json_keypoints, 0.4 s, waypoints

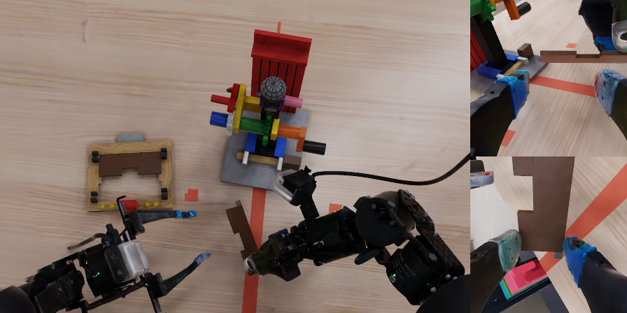R 193 -12 65, -21 72 -66, 44 -54 -72, 34. L 218 73 84, 45 -89 -3, -88 -44 -19, 50. Camera 45 9 909, 33 3 -94, 9 -100 0
{"right": {"points": [218.6, -97.8, 144.4, 181.1, 2.7, 84.2, 204.8, -26.3, 45.3]}, "left": {"points": [163.9, 180.1, 87.9, 187.7, 57.9, 77.6, 248.9, 88.6, 90.9]}}

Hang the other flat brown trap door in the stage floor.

{"right": {"points": [219.1, -99.0, 144.1, 189.6, -7.7, 71.4, 198.3, -18.5, 57.0]}, "left": {"points": [184.9, 146.1, 86.8, 205.6, 23.2, 76.2, 268.2, 52.9, 89.1]}}
